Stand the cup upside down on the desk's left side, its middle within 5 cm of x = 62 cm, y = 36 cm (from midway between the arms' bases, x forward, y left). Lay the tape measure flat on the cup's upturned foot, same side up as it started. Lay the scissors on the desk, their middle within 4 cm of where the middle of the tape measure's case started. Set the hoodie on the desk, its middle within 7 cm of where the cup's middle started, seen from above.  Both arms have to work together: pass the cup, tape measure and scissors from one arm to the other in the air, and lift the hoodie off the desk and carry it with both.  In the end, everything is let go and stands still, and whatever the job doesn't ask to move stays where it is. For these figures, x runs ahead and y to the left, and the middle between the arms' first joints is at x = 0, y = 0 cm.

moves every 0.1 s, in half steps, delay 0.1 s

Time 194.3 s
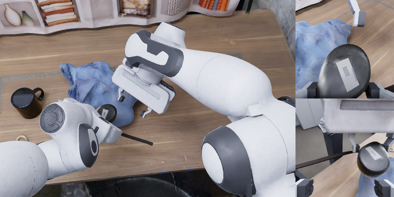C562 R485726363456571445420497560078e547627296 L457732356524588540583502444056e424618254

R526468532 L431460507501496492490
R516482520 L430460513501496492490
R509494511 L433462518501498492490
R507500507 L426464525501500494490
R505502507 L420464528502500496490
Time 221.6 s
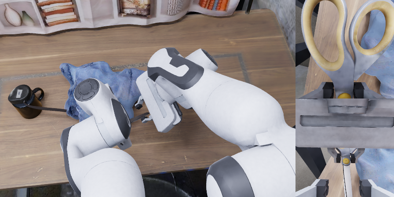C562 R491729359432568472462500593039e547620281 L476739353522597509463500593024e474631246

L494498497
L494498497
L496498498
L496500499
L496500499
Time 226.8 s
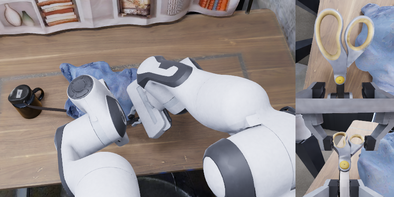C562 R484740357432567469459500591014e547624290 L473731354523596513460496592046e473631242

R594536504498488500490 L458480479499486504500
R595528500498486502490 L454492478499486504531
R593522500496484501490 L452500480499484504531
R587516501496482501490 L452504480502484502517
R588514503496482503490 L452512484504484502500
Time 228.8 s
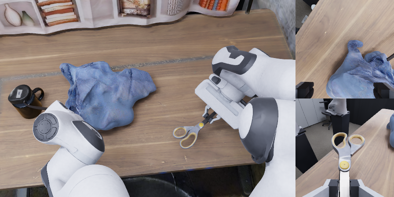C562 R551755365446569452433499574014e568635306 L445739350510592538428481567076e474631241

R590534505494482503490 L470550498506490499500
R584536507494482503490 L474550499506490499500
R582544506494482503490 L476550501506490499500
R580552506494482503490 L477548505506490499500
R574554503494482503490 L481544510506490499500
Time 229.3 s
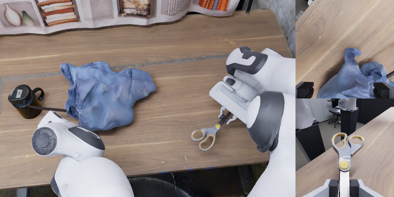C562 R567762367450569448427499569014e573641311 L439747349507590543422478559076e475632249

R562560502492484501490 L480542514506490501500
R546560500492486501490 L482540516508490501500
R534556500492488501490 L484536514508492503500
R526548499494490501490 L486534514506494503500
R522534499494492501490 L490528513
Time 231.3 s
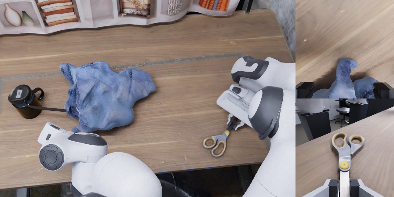C562 R578779368453567443422499563014e580655320 L434760350498586551413473542076e486644258

R504506497 L503514510
R502504498 L501512508
L501510508
L501510506
L501510506
L501508506
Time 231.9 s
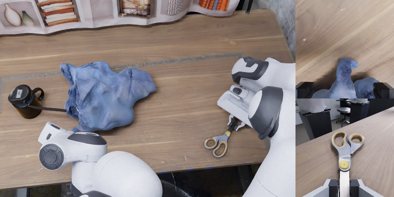C562 R578780368454567442422500562014e580655321 L434761351499586551414474543076e487645259

L501508506
L501508506
L499508506
L499508506
L499508504
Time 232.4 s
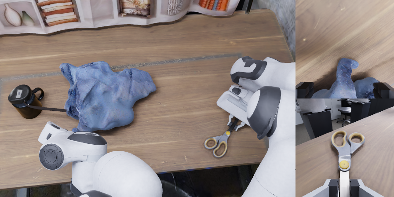C562 R578780368455567442421500561014e579656321 L434761351499586551414474543076e487645259

L501506504
L501506504
L501506504
L501506504
L501506504
L499506504
L500504502
hold
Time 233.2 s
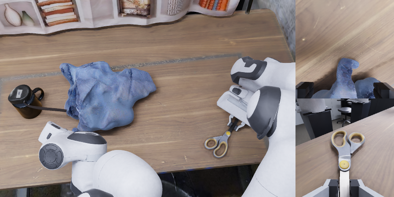C562 R578780368455567441421500561014e579656321 L434761351500586551414474544076e487645260

hold
hold
R500498500500500500526
R500498500500500500526
R500498500500500500524
hold
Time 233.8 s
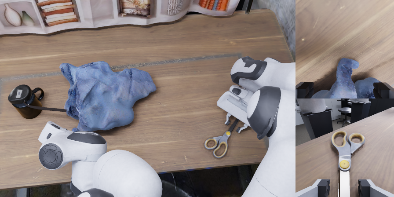C562 R578780368455567441421501561039e579656321 L434762351500586551414474544076e487645260

hold
hold
hold
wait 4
R495476526500506498500
R492454549502510498500
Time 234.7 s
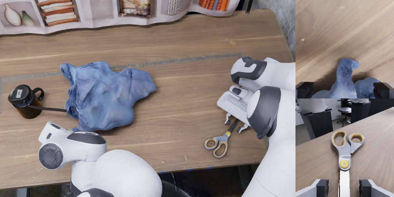C562 R579780368455567441421501561039e579656321 L434762351500586551414474544076e487645260

R468448564503522492539
R443448569504532488539
R432458558504534488525
R419468550504538486500
R415476548506542485500
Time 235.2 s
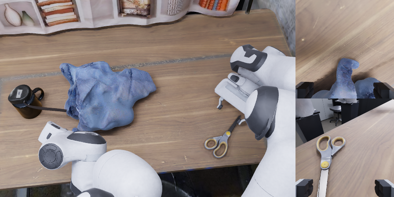C562 R573772378451570448429502570079e577654321 L434762351500586551414474544076e487645260

R421482538506540485500
R417484532506540485500
R414484529506542485500
R420484526506540485500
R418484526504542484500
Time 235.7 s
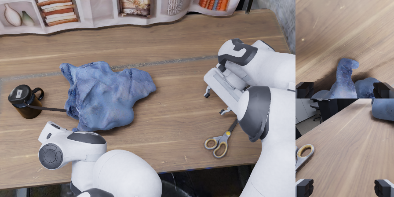C562 R559769388446575461445505584078e571650320 L434762351500586551414474544076e487645260

R414484525504544482500
R423486522504542484500
R419488522506542483500
R417488522506544483500
R425488519506542485500
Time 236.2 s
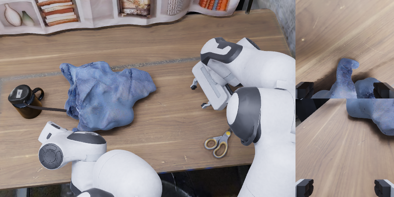C562 R544768395445580475465506594078e565647319 L434762351500586551414474544076e487645260

R423488518504544484500
R421490520504546484500
R429490517504542484500
R425492519506544485500
R427494519506544485500
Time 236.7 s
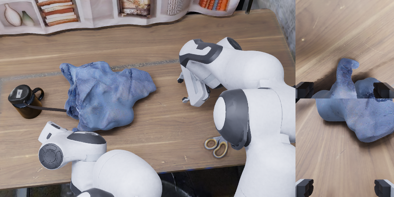C562 R528767402448585489487505599078e558645318 L434762351500586551414474544076e487645260

R433496516504542486500
R455496506504532488500
R465500504503528490500
R473504503503528492500
R475506503503526492500
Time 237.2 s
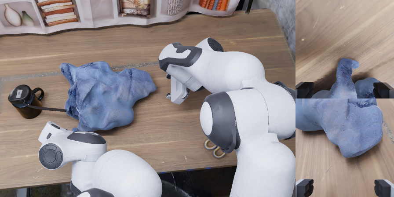C562 R517766406453588499504503600078e551644318 L434762351500586551414474544076e487645260

R478508501503524492500
R480510501503522494500
R484510502501520494500
R488512500501520494500
R488512502503520494500
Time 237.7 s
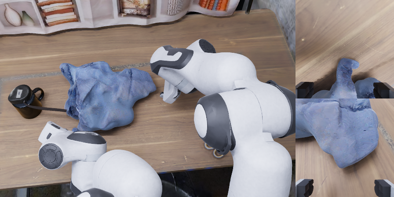C562 R512767407455589504512502599078e548645318 L434762351500586551414474544076e487645260

R489512505503518494500
R494512503503516494500
R498510500501514496500
R502508500501512496500
R506506501502512498500
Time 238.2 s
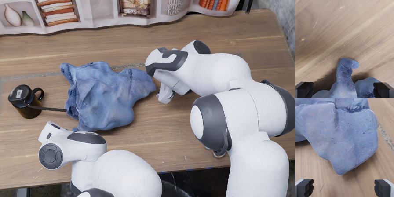C562 R509767408457590506516502599078e546645319 L434762351500586551414474544076e487645260

R506506501502510498500
R506506501502510498500
R506506501502510498500
R506506501502510498500
R506506501502510498500
R506506501502510498500
R506506501502510498500
R504506499500508498500
R503506494500506498500
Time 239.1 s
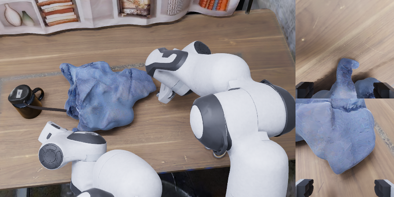C562 R510768408457590508519501598078e546645319 L434762351500586551414474544076e487645260

R501504494
R499500496
R499500496
R499498496
R501500496
R501500496
R501500496
R501500496
R501500496
R501498496
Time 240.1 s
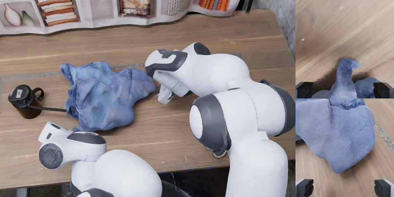C562 R510769408458590509521501598078e546646319 L434762351500586551414474544076e487645260

hold
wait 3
R501510496500500498480 L499514510
R499524494500502498480 L498526518
R495536493500502500494 L497538526500502502500
R488544496500502500509 L494544530
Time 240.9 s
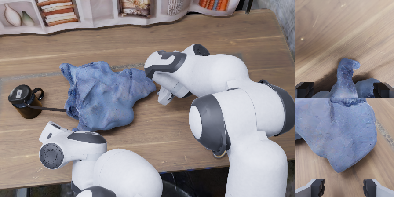C562 R510770407459591509522500598054e545646319 L434763352501586551414475544076e488647262

R475542503 L494546531500504502500
R465536508 L496546532
R458524515 L496542532
R455514520 L498538528
R465508522 L499526522
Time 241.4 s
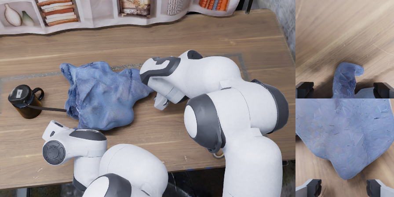C562 R506776406460591509523501597058e543649321 L434772357501586550414475545076e491654268

R477504521 L500522518
R488504519 L500518518
R494506517 L500512514
R494506515 L500508512
R494506515 L501502508
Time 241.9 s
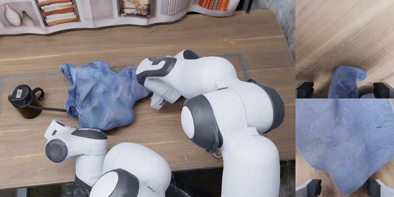C562 R504776406460591509523500597058e542650322 L434776359501586550415474545076e493660271

R494506515 L503500506
R494506515 L503498504
R494506515 L503498504502502500460
R494506513 L503498504502502500460
R495504509 L503498504502502500460e496496503
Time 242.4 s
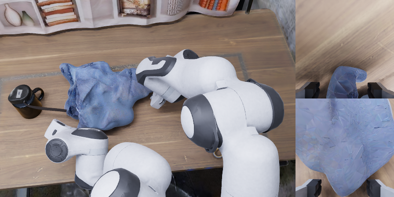C562 R504776408460591510523500597058e542650322 L433776360500586550415474545051e493660272

R496502503 L505498505500502500460e496494503
L506498503500504500466
L506498503500504500466
R499498496 L506498503500504500466
R494498497498500500491 L506498503
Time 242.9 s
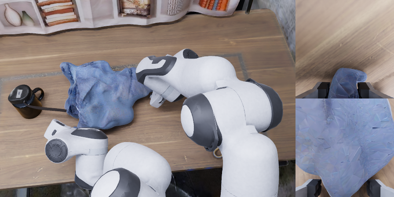C562 R503777409459591510523500597058e542652323 L433776360500586551414474545035e493660272

R490498499498500500491 L506498503
R484498496498498500487 L508498503
R476498495498496500495 L508498503
R474498495498496500486 L510498503
R471498492 L512498504
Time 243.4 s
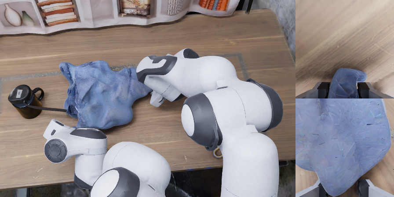C562 R503777410459590511525499597034e542652324 L432776360500586551415473545035e493660272

R473498492498496500495 L514498502
R473496490 L516498502
R475496489 L518498502
R475496489 L518498502
R475496489 L518498502
R475496489 L518498502
R475496489 L518498502
R475496489 L518498502
R467496488498496500494 L526498505
R459496487498496500494 L533498506
R456476484498496500489 L543478508
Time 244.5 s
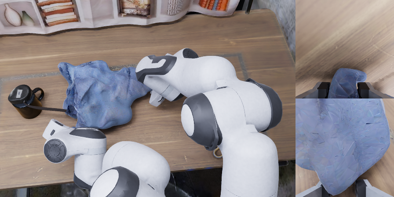C562 R503777411459590511525499597028e542652324 L432776360500586551415473545035e493660272

R450456481498494500491 L553456511
R473428476498498500492 L566428519500508498490
R498406466496502499494 L577404526500514498490
R526402457496506499495 L592400536503520494490
R543410445494506499500 L600408539503522492490e447410459
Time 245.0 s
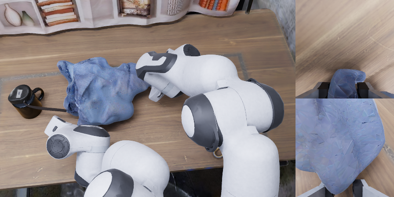C562 R505771414460590516531497595021e543650322 L435770361499587549416472547034e491655270

R542426437492504501500 L596424535503522492490e452424468
R547440435490506503507 L600436537503522494490
R548446438489506505500 L604440541502522496490
R542452441491506505500 L598446541502520496490
R546456443493506505500 L604452541504520497490
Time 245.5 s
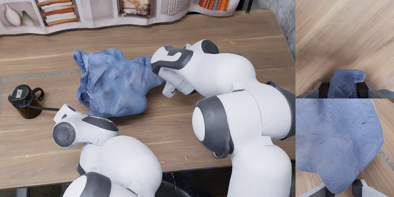C562 R520762413463591519540497592021e547642316 L446761366506587549422474556033e485646267

R547458446493506505500 L608456542504520497490
R539462447493504505500 L604460540502518498490e488482486
R543462447493504505500 L610462542502518498490e489486491
R547464450495506505500 L611464544502518498490
R539464451495504507500 L606466542504518499490
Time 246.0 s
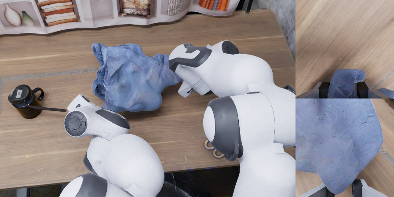C562 R537759411466591522549497587020e552638312 L458758371511587548428474564033e484644266

R540466453495504507500 L609470546504520497490
R542468453495504507500 L611472548502520498490
R534470456495504507500 L607476548502518498490
R538472456497504508500 L610480550502520498490
R540472459497506508500 L612484553502520498490e510518513
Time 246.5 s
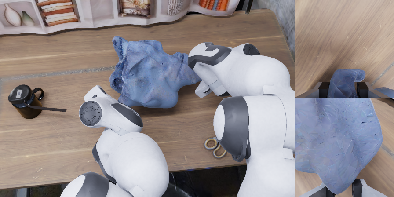C562 R553757409468591525558498581020e557636310 L472755377517587547435474571033e484645266

R534474458497504508500 L609488550502518498490e512520516
R535476460497506508500 L612492553502520498490
R537478462497506508500 L616494555502520498490
R531478464497504508500 L610496552502518500490
R535482464499506508500 L616500553500520500490
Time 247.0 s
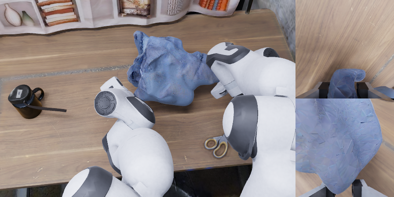C562 R570757407472592529567497574020e561636309 L486754383522586545443474578033e485647269

R537486466499506510500 L620504556500520500490
R528488469499504510500 L612506553500518500490
R528492471499504510500 L616510553500518500490e525550527
R529498476499504510500 L618514553500518500490e522554531
R521500480499504510500 L612512553500518498490
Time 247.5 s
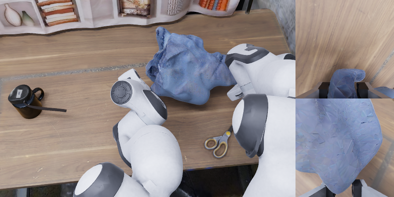C562 R587758404475592532575497567020e565636308 L500756390527587542452474584033e489653272

R522506487499504510500 L616516555502518498490
R523510491499504510500 L618518555502518498490
R517512492499502510500 L614518551502516500490
R517520494499504510500 L616526551502516500490
R517528494501504510500 L618534553502516500490
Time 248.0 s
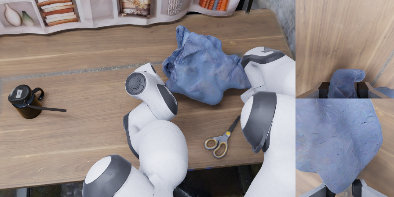C562 R601761401479592534581497559020e570638309 L513760397532587539461475589033e491661278

R510528497501504510500 L611534548502516500490
R502538498501504508500 L603544547500516498490
R492544499501502506500 L595550544500514498490e504582545
R480536501501500506500 L582540537502512498490
R469534504501496506500 L571538529502508498490
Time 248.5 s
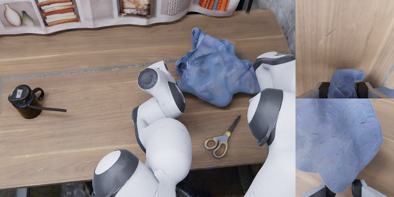C562 R611770399481592535586499551020e575643313 L523769404535587535470475592033e492672284

R461530507503494506500 L564532522502506498490
R457518507503492506500 L558520516
R453522504501490506500 L556524507
R451524502501490506500 L554526501
R452522500501490506500e504506502 L553522497
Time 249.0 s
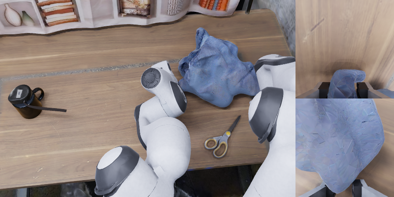C562 R613774400481591536587498549020e577647315 L525774407535587536473473592033e492678288

R456518496501490506500 L547518498
R461512493499490506500 L540514499497500494490
R465510489499490506500 L536512501497500494490
R472508486499490506500 L532510504497500494490
R476508483499490506500 L526510505497500494490
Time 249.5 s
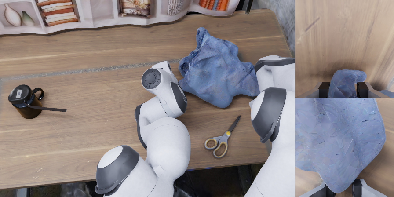C562 R613776400481591537587498549020e578648316 L525775408534587536473472592033e492680289

R478508483499490506500 L526510505497500494490
R476506483499490506500 L526508503497498494490
R476506483499490504500 L524508503497498496490
R476506483499490504500 L524508501497498496490
R476506483499490504500 L524508501497498496490
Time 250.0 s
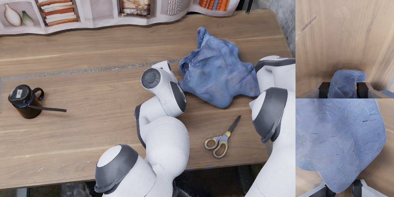C562 R613776400481591537587498549020e579648315 L525775409535586536474472592033e491680290

R476504483499490504500 L524508501497498496490
R476504483499492504500 L524506501497498496490
R478504483499492504500 L524506501497498496490
R478504483499492504500 L524506501497498496490
R483504474499492504540 L524502501497498496524
R489504462499492504540 L524498501497498496524
R492502467499492504540 L522498503497498496540
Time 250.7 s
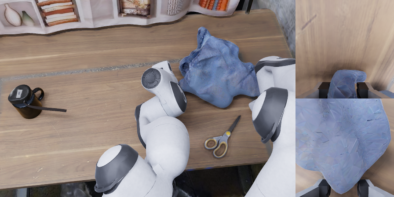C562 R612777399480591536586499550044e579648315 L527776408536586535474473593042e491680290

R500496472499494504523 L511496505498496498526
R501492480499496504511 L503496508498494498512
R498490484 L499498508498494500500
R498490484 L499500508498494500500
R498488484 L499500508498494500500
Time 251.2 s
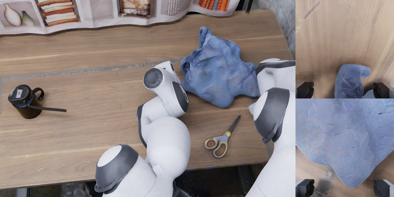C562 R612778397479591536586500551076e580648315 L529775408537586535475473593076e491681290

R498488484 L499500508498494500500
R498488484 L499500508498494500500
R498488484 L499500508498494500500
R508474467 L488474496
R518462454 L479456487
R523456448 L474442481
R523428448 L464414465
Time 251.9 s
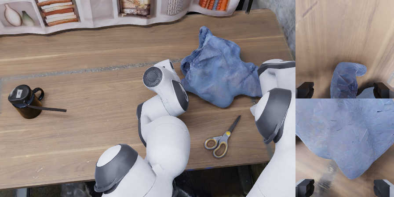C562 R613777394478591535586501552076e580646313 L528773409537586536473473592076e491679289

R519406450 L456394450
R507420463 L462414449
R500442472 L470444450e486418464
R493470477 L476476455494502503500e489444476
R492488481 L479494461496502503500
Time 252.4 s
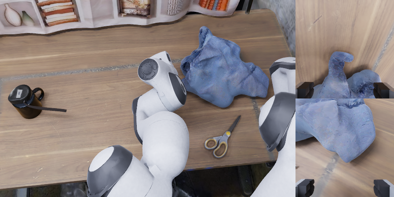C562 R617765390477590537585500553076e578639307 L525759408538585537471473592076e490669286

R494496485 L484502466
R496496487 L488502470
R497494490 L491498473
R497494492 L491496475
R499494492 L491496475
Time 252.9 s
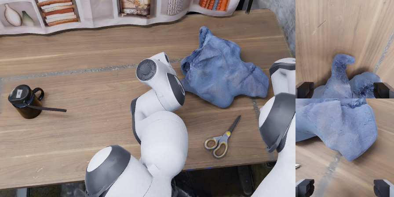C562 R616765389477590536585500553076e578638306 L524759407537585536471474592076e490667285

R499492492 L491496475
R499492492 L491496475
R499492492 L491494477
R499492492 L492494483
R499492492 L493496491
R497492492 L493498495
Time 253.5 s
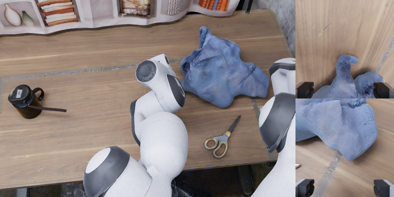C562 R617765388477590536585501553076e578638306 L523759404537586535472475593076e489665284

R497494494 L494502499
R497496496 L494502499
R496498498 L496502499
hold
hold
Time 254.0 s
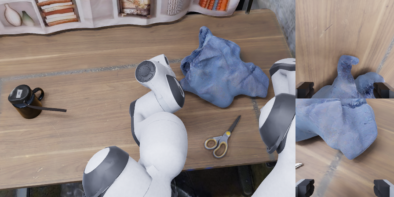C562 R617764387477591536585501552076e577637305 L523759403537586534472475593076e489664283

L496500501
L496500501
hold
hold
hold
hold
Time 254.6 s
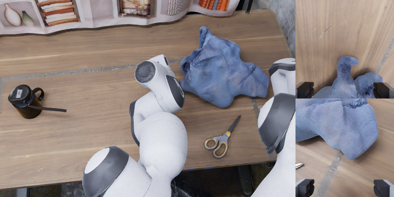C562 R616764387477591535585501553076e577637305 L522759403537586535473474593076e489664283

hold
hold
hold
hold
hold
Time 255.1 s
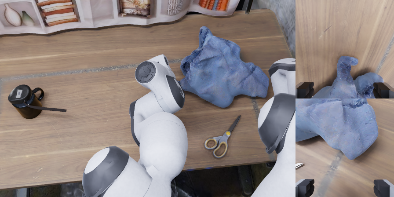C562 R616764387477591535585501552076e577637305 L522759403537586535473474593076e489664283

hold
hold
hold
hold
hold
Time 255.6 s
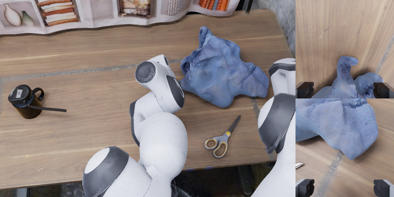C562 R616764387477591535585501552076e577637305 L522759403537586535473474593076e489664283

hold
hold
hold
hold
hold
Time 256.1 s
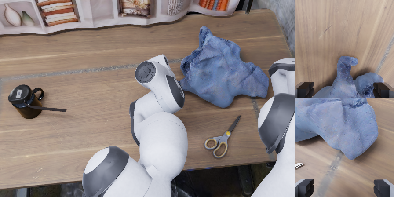C562 R616764387477591535585501552076e577637305 L522759403537586535473474593076e489664283

done
